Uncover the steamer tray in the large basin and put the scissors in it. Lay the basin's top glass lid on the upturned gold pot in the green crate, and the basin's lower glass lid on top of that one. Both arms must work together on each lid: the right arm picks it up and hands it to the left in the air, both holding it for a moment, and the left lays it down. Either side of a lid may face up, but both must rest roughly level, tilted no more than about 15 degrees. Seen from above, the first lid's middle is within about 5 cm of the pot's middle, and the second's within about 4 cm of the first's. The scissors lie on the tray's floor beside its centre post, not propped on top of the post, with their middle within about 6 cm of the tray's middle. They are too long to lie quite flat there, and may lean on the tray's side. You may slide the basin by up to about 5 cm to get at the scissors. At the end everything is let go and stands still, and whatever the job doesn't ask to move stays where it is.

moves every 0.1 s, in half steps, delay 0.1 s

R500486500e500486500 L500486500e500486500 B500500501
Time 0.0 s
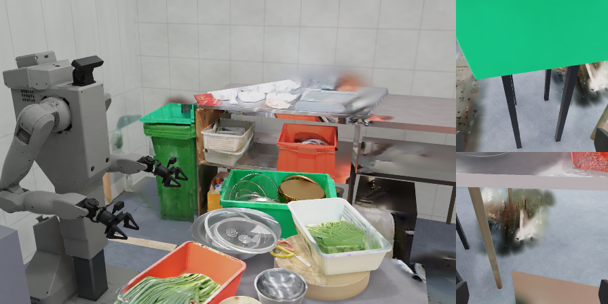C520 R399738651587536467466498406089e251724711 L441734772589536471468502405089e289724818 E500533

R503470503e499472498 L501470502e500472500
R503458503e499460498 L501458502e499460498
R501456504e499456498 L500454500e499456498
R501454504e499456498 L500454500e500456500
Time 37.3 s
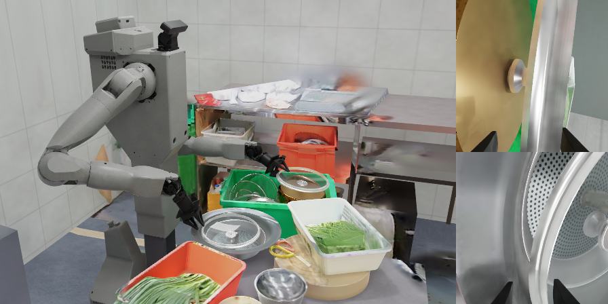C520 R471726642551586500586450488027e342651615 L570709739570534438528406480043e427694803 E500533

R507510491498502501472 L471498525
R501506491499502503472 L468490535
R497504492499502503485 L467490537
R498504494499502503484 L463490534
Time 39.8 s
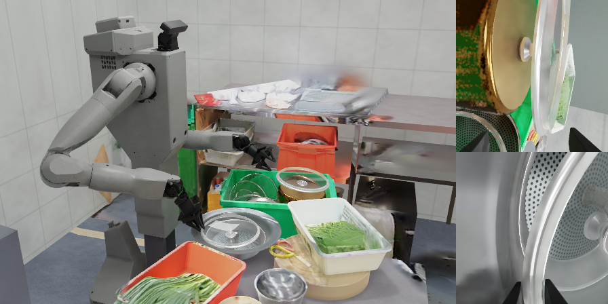C520 R471728641549587500587451488016e343652615 L554701751568536436528407478055e412690813 E500533

R509412501497486492490 L442436450497524497500
R519396500496486489490 L441432447496524495500
R520394503495484487490 L442428449496524495500
R516400509497484491490 L440430449496524495500
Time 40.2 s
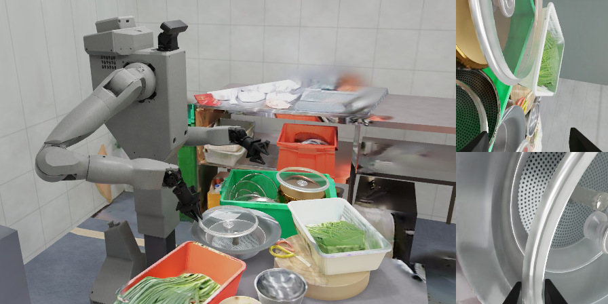C520 R470714640548587503587452494016e343643608 L543688742558532425522405476055e410689817 E500533

R522408520499484492490 L440430449496524495500
R535410526499484490490 L440430449498524494500
R549422529498484488490 L442432450499524496500
R556432527498488488490 L468458471497514499500
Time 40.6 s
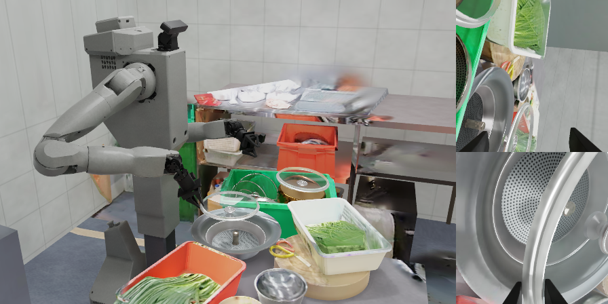C520 R472701644548587507587452503016e346637602 L531675732546529416515404475055e411688820 E500533

R558440526498490488490 L472458474497512497500
R559438524497490486490 L481476481499508498500
R561442527497490486490 L481476483499508498500e514492523
R562448531498492488490 L493486492e512492521
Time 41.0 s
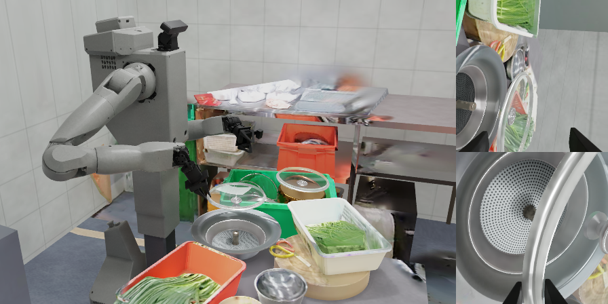C520 R480694648548587510587451510016e354641601 L526668727539528412512404475055e413687822 E500533

R550456522500494487490 L497494497
R557454522500494487490 L493488492497502499500
R558456526498494488490 L493488492
R566452536500492489490 L495490493
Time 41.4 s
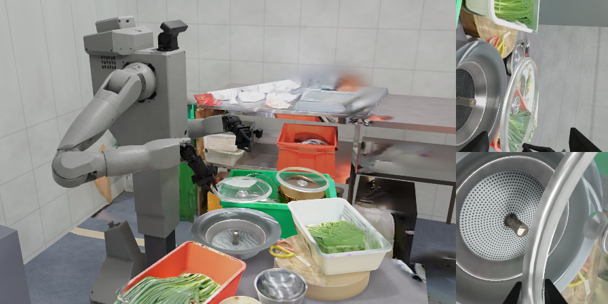C520 R486691653548587511586451514016e362648602 L525667727538528412511404474055e414686825 E500533

R570444537501492485490 L499494496e505494509
R573444533499492485490 L499496496e506494511
R566450530499492485490 L497496497
R570448537500490487490 L499496498
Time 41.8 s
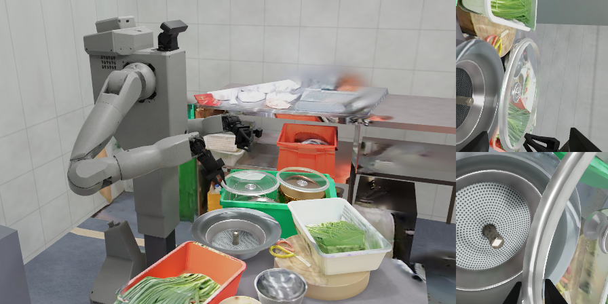C520 R495686660549586514584450519016e373657605 L524667726537527411510404475055e415686826 E500533

R560452532500492487490 L499496498
R568448537500492487490 L499496498
R559452530500494487490 L499496496
R561450534502492489490 L499496496
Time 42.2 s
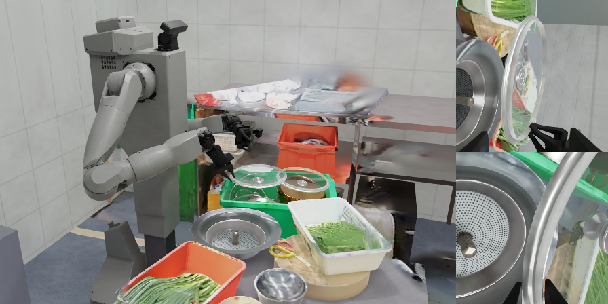C520 R504682666549586516582449524016e386663608 L524667726537527411510404475055e415686826 E500533

R564448537502490487490 L499496498
R554456527500494489490
R544458523502496489490
R525468510501498491490
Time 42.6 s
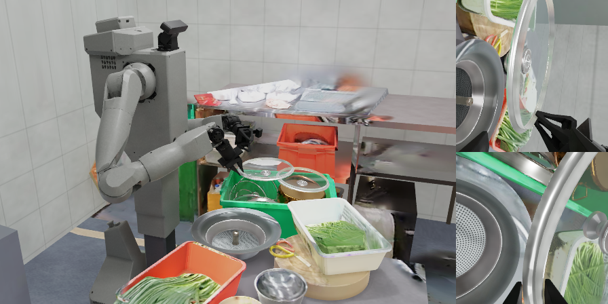C520 R513678672550585519580447528016e396667612 L524667726537527411510404475055e415686826 E500533

R515476505499500492490
R511478502501500491490
R510478505501498491490
R510476505501500491490
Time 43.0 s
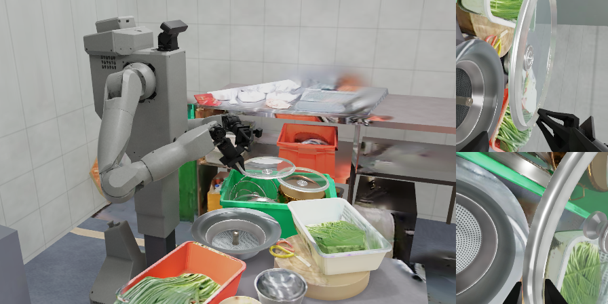C520 R514677672549585518580447529016e398667612 L524667726538527411510404475055e415686826 E500533

R511476502501500491490
R512476504501500491490
R510476505501500491490
R510476505501498491490
R510476505503500490490
R510476505503500490490
R510476505501500491490
R510476505501500491490
R510476505501500491490 L502502487
R510476505502498493490 L506508475501500497500
R510478505502498493490 L516516448502500493500
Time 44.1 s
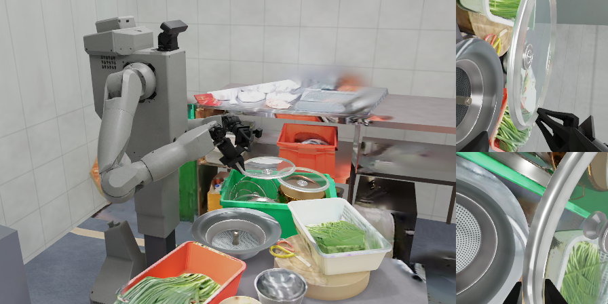C520 R514677672550585518580447529016e398667612 L524667724537527411510404475055e416687825 E500533

R512476504503500490490 L524524430503498490500
R513476502501500491490 L527522427502500493500
R512478504501500491490 L529514437
R511478502501500491490 L531512444
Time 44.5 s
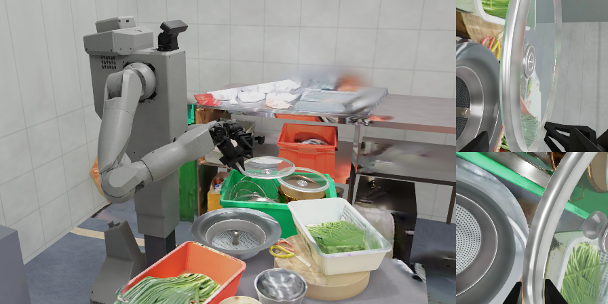C520 R514677672549585519580447529016e398667612 L527672711538527411505404473055e420690816 E500533

R511478502501500491490 L531512444
R512478504501500491490 L523508452
R512478504501500491490 L520504465
R512478504501500491490 L511502483499498498460
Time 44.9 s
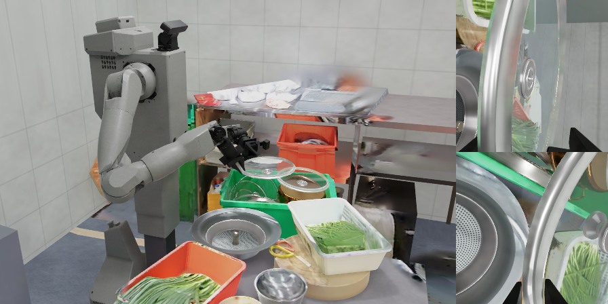C520 R514677672550585518580447529016e398667612 L532674701538526411505404474055e426693808 E500533

R510478505503500490490 L507498495499498498460
R510478503502500493490 L499498498500500500460
R506484504 L497492497498502501479
R504488505 L494490496498502501488
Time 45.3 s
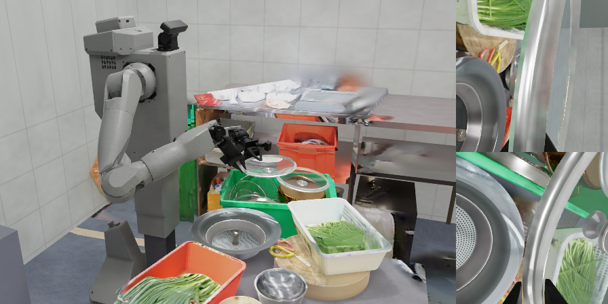C520 R515676672551584518579446528016e399667612 L534676700540528413505404472013e427693807 E500533

R504490505 L496490495497502499488
R504490505 L496490495497502499488
R504490505 L496490495
R499496504501498497490 L496486495496502499490
R495500504501498502490 L495480493493502498490
R495500504 L495474491490502497490
R497500503 L497470491490502497490
L497472491490502497490
L495472491490502497490
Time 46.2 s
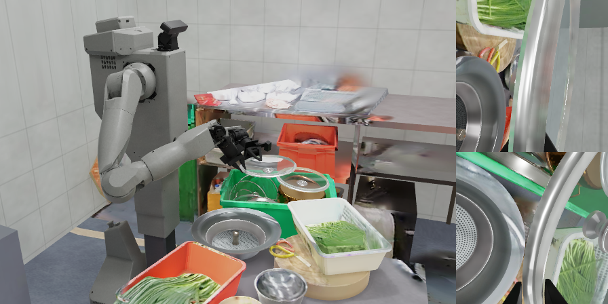C520 R515676672551584518579446529016e399667612 L534676700540527413505404472013e426693807 E500533

L495472491490502497490
L495472491490502497490
L495472491490502497490
L495472491490502497490
L495476493493502498490
L495478493493502498490
L495476493493502498490
L495476493493502498490
L495476493493502498490
L495476493493502498490
L495476493493502498490
L495478493493502498490
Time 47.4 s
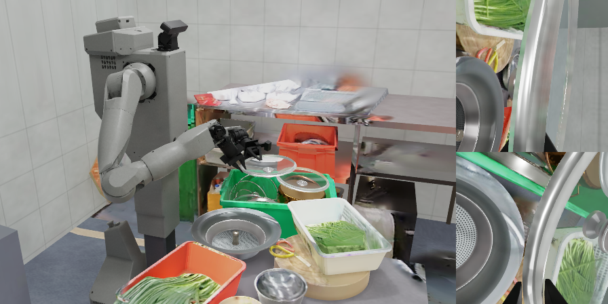C520 R515675672551584518579446529016e399667612 L534676700540526412505404473013e426693806 E500533

L497480492494502500490
L497482492
L497484492
L497484492
L498482494
L498482494
L497484492
L497484492
L498482494
L498484494
L497484492
R500498500500500500522 L498482494
R500498500500500500522 L498484494
R500498500500500500519 L498484494
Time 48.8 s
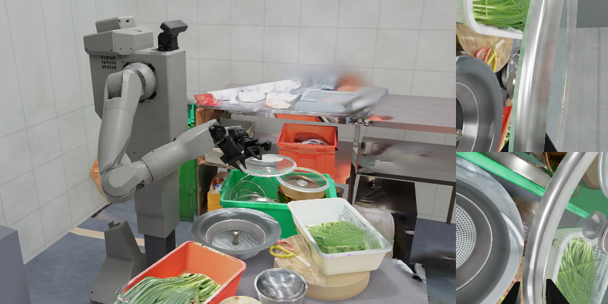C520 R515675672551584519579445529025e399667612 L533675700539525412505403475013e426693806 E500533

R502494493 L504492501
R502496493 L506496504
R501496496 L508496504
R494486496 L506498504
R488476491 L506496504
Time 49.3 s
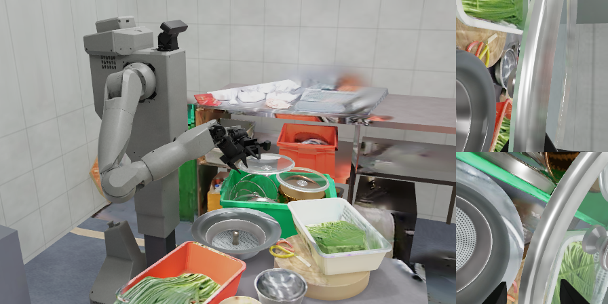C520 R515675673551584519579445529036e399667612 L532674698538523411505403477013e426693806 E500533

R474450481498500501492 L506496504
R464434470496500501492 L506498504
R500464434489490504495 L512500511502496499490
R539504401481482511500 L519500517502494499490
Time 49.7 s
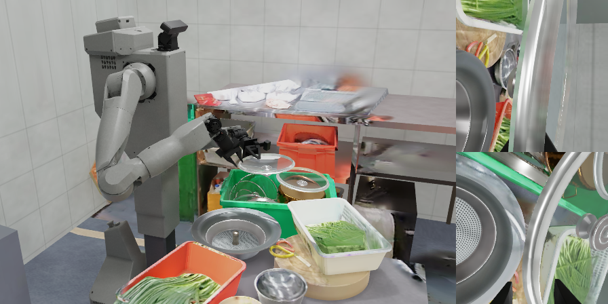C520 R510667670550584520578446532028e398663608 L532673698538523411505403477013e426693806 E500533

R567528377476482515500 L535502532503488501490
R571528382475482513500e547448464 L548506545504482505490
R571528388477480512500e551452469 L564512560507476508490
R572528381477480514500 L573516568508474510490
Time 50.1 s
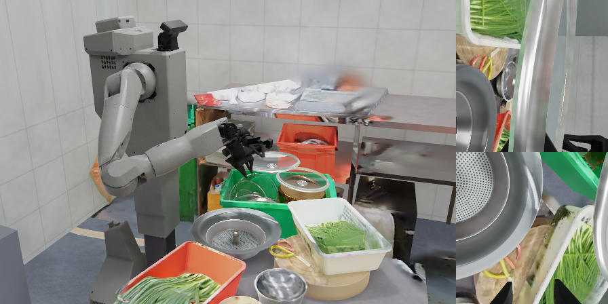C520 R520673650539591513576460551028e405656602 L539673704545525414508403476013e427693806 E500533

R574528378477484512500 L579514574506472511490
R568528391479484512500 L582510577506470511490
R553540417484486510500 L582508575505470509490
R542550432487490507500e534484499 L580510576505470509490
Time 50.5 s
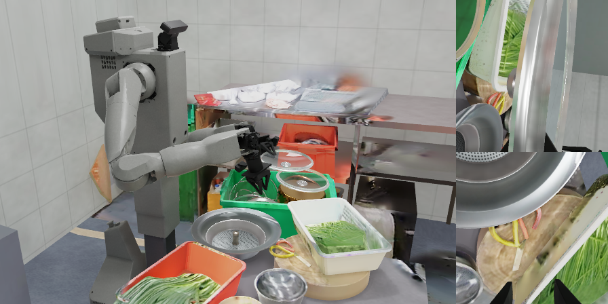C520 R533681627529596504571476566028e414650600 L553676719558532425520405475013e429693804 E500533

R532560440491492505500e521488499 L573514568505474509490
R524568443492494507500 L564518562507480508490
R525564440491496505500 L551526548506488504490
R526564448492494503500 L542534540503492501490
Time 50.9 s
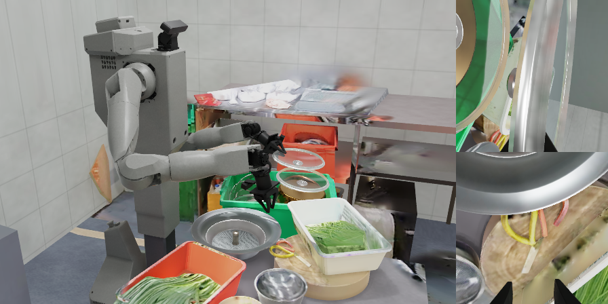C520 R539695616524597499567484572028e419650601 L566679731567537436530407477013e433694802 E500533

R524566455493492505500 L534542535
R520568455494494506500 L529548534
R518544466495496504500e523486500 L523536528
R514524478e518478491 L519524523
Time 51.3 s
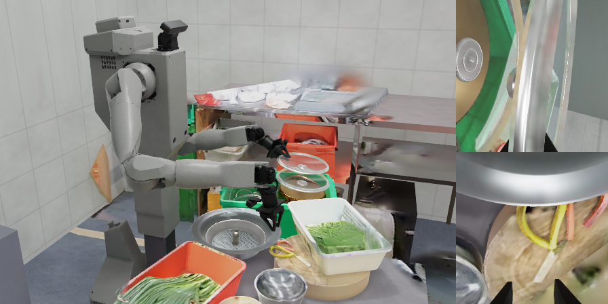C520 R542710607520598496564490576028e423652603 L572687735569537438531407478013e435693803 E500533

R511498483 L512508517
R511484483 L508500512
R504488488 L508498512
R502494493 L508498512
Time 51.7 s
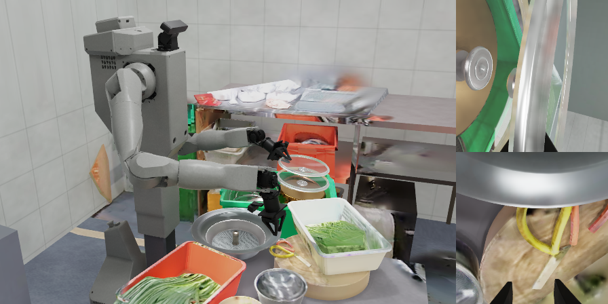C520 R544712607520598496562491578028e425650603 L573690736568538438531408478013e435693804 E500533

R500496494 L508498512
R500494494 L508498512
R502494493 L508496512
R502496493 L505496509
R500496494 L503498503
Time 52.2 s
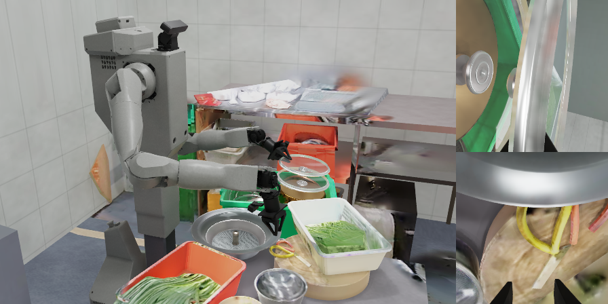C520 R544712607520598496562491578028e425650603 L573690738569538438531408478013e435693804 E500533

R500494494
R500494494
R500494494
R500494494
R501496496
R501496497
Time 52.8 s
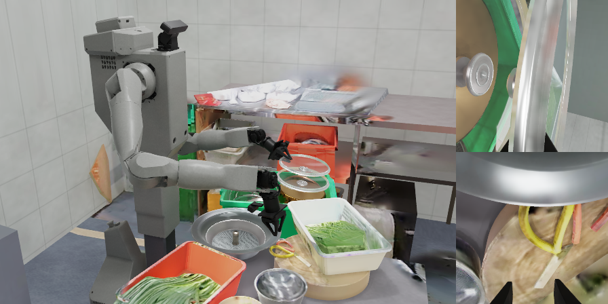C520 R544712606520598496563491577028e425650603 L574690738569538439531408477013e435693804 E500533

R502496499
R502496499
R502496499
R502496499
R502496499
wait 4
L499502503
L497506503501500502490
L496520506
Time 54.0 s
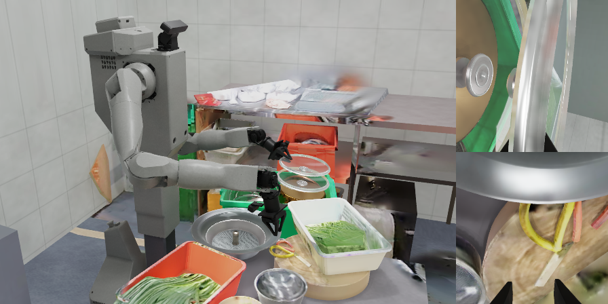C520 R544712606520598495563491577028e425650603 L574690738569538439530407477013e435693804 E500533

L493534509503500503490
L489540510504500505490
L487540507504500505490
L490530501
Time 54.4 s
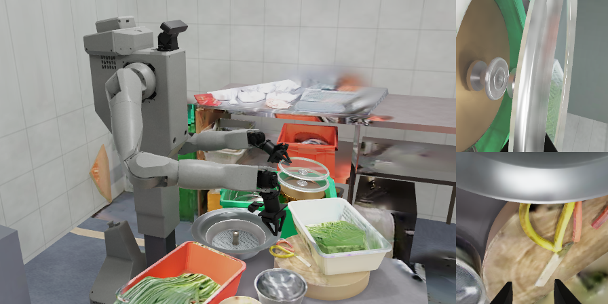C520 R544712606520598495563491577028e425650603 L573695739569540440532408476013e434693805 E500533

L492524501
L490524501
L491528503
L490528501
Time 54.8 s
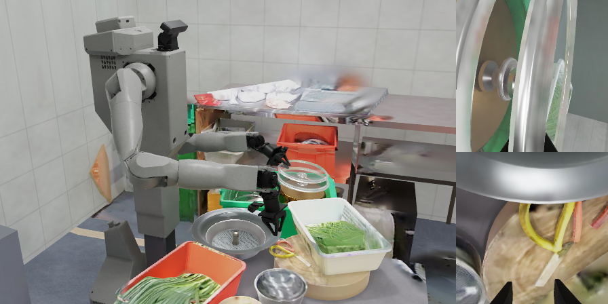C520 R544712606520598495563491577028e425650603 L573698739569539439531408477013e432693806 E500533

L489530504
L489528504504500505490
L491526505505500507490
L491526505505500507490
